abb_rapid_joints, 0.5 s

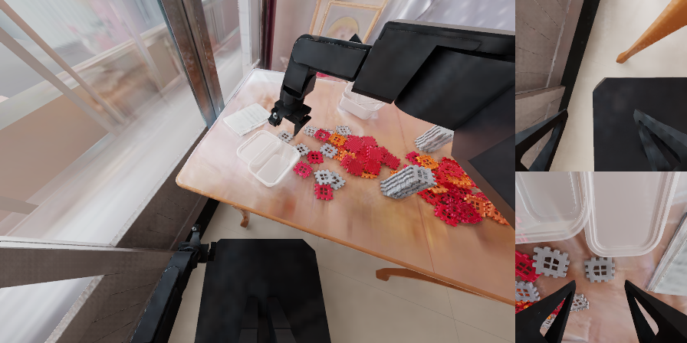R joints -81 14 88 -61 -7 85 14, 624 -85 46, 0 1 -100, 69 72 0, 74. L joints -30 -8 3 88 8 -3 -41, 251 266 -295, 30 0 -95, -1 -100 0, 99. Torso joints 120. Base. Camera 219 24 422, 50 0 -86, 0 -100 0
T_ROB_R: MoveAbsJ [-81.0,13.9,87.9,-61.3,-6.8,85.4,14.0], vmax, fine, tool0;
T_ROB_R: g_MoveTo 74.0;
T_ROB_L: MoveAbsJ [-30.2,-8.4,2.6,87.7,7.9,-3.2,-40.6], vmax, fine, tool0;
T_ROB_L: g_MoveTo 99.2;
Set_torso [120.0];
Set_base [0.0,0.0,0.0];

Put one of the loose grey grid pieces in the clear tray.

T_ROB_R: MoveAbsJ [-83.4,13.2,97.6,-61.5,-4.4,78.9,5.3], vmax, fine, tool0;
T_ROB_R: g_MoveTo 75.2;
Set_base [-0.2,0.2,0.0];
